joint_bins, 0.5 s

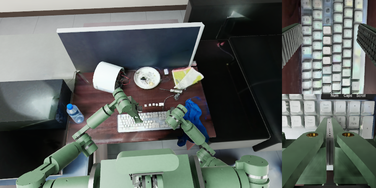R joints 127 -103 49 91 6 -116 -136, 434 -213 41, 26 0 -97, 1 -100 0, 0. L joints -130 -110 142 -77 -32 98 24, 437 -9 88, 0 -34 -94, -100 -1 0, 67. Camera -30 21 1201, 50 -3 -87, -7 -100 0

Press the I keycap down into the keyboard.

128 128 128 128 128 128 128 0 120 132 120 109 119 149 123 255
